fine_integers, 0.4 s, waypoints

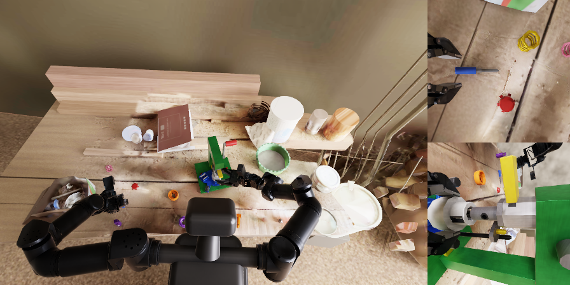R 458 -35 94, 23 94 -26, 97 -24 -1, 56. L 284 488 52, 25 10 -96, 36 -93 0, 41. Camera -110 -7 1276, 56 0 -83, 4 -100 2
45761,-3549,9408,-15938,-12481,-12211,5584,28376,48764,5225,-30126,-5649,-4080,4111

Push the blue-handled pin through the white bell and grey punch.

45755,-3549,9408,-15924,-12504,-12202,4182,28957,49031,1840,-30129,-5669,-4024,4098
